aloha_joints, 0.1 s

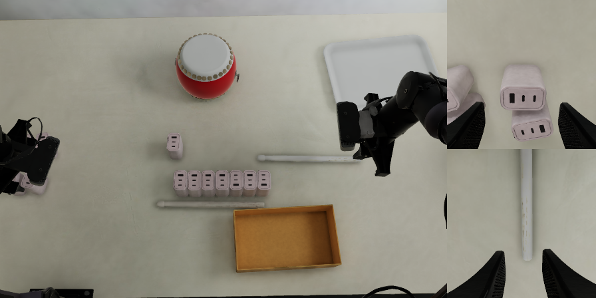R joints -8 110 -70 13 57 -100, 348 -267 92, 0 17 -99, 100 4 0, 29. L joints 16 94 -52 4 49 115, 261 410 87, 1 7 -100, -99 15 0, 60. Camera 17 -13 858, 38 3 -93, 5 -100 -1
[0.285, 1.643, -0.899, 0.076, 0.851, 2.013, 0.61, -0.141, 1.912, -1.214, 0.228, 0.994, -1.742, 0.29]

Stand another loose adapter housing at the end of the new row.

[0.286, 1.648, -0.890, 0.076, 0.840, 2.015, 0.62, -0.141, 1.912, -1.214, 0.228, 0.994, -1.742, 0.30]
